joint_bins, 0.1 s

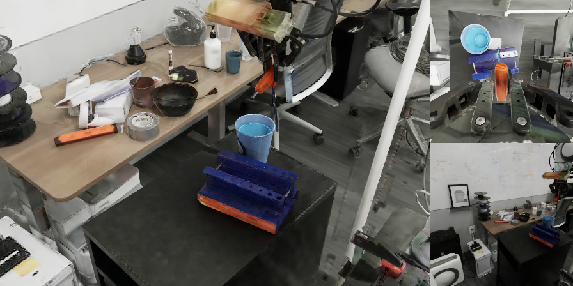R joints 13 -13 -19 -134 -16 121 90, 459 -93 321, -3 -15 -99, -100 -5 4, 19. Camera 46 548 739, 52 -60 -61, -76 -65 0

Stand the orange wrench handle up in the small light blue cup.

128 144 129 147 129 119 149 0
